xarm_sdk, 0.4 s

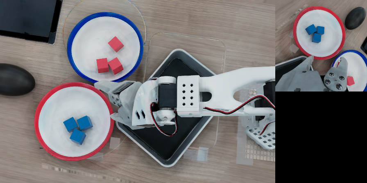R 275 40 73, 52 9 -85, 63 -71 31, 50. Camera 211 122 666, 4 -19 -98, -98 -19 0
arm.set_servo_cartesian([275.3, 40.1, 73.4, 159.8, -25.3, 50.3])
arm.set_gripper_position(371)

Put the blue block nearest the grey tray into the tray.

arm.set_servo_cartesian([318.4, 64.3, 56.1, 170.9, -23.1, 32.6])
arm.set_gripper_position(220)
